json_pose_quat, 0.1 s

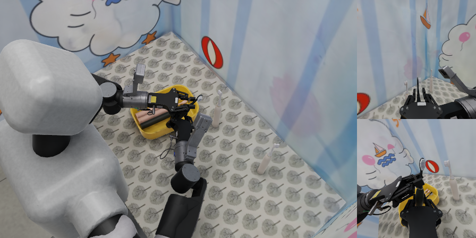R 390 82 160, 55 82 -18, 66 -56 -50, 24. L 410 57 230, 77 -64 -3, -64 -77 1, 23. Camera 12 -403 1118, 32 42 -85, 80 -60 0
{"right": {"position": [0.390, 0.082, 0.160], "rotation": [0.438, -0.749, -0.171, -0.466], "gripper": 0.024}, "left": {"position": [0.410, 0.057, 0.230], "rotation": [0.240, 0.676, -0.243, 0.653], "gripper": 0.023}}

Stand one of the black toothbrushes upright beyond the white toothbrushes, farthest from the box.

{"right": {"position": [0.391, 0.074, 0.159], "rotation": [0.430, -0.752, -0.168, -0.469], "gripper": 0.000}, "left": {"position": [0.400, 0.073, 0.226], "rotation": [0.235, 0.685, -0.243, 0.645], "gripper": 0.017}}
